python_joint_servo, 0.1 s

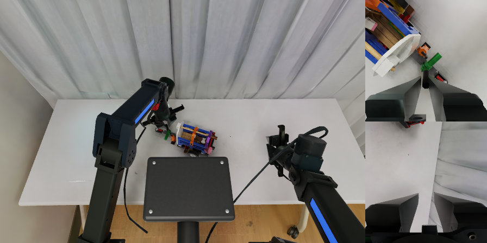R joints -14 72 32 -3 -18 74, 338 -272 211, 76 11 -65, 63 13 76, 26. L joints -19 144 120 -65 7 -42, 458 84 96, -1 -11 -99, -43 90 -10, 11. Camera 21 13 852, 52 1 -85, 2 -100 0
right.servo_j([-0.244, 1.256, 0.558, -0.058, -0.308, 1.297])
right.gripper.move(0.026)
left.servo_j([-0.325, 2.511, 2.090, -1.134, 0.114, -0.739])
left.gripper.move(0.011)

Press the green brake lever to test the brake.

right.gripper.move(0.027)
left.servo_j([-0.326, 2.510, 2.088, -1.132, 0.111, -0.741])
left.gripper.move(0.000)
